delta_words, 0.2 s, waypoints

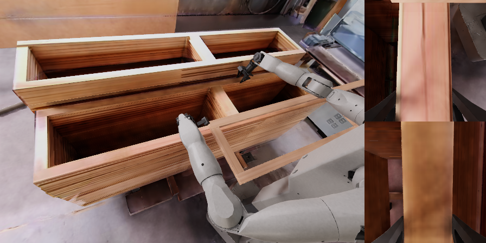R 621 888 1066, -31 94 -13, -38 0 93, 50. L 236 888 529, 48 85 20, 38 0 -93, 57. Base. Camera 1775, 14 82 56, 99 -17 0

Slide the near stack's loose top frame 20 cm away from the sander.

R left 17 up 12 near 5 tipleft 1 close 21 L left 17 up 16 near 7 tipright 1 close 22 B500500500
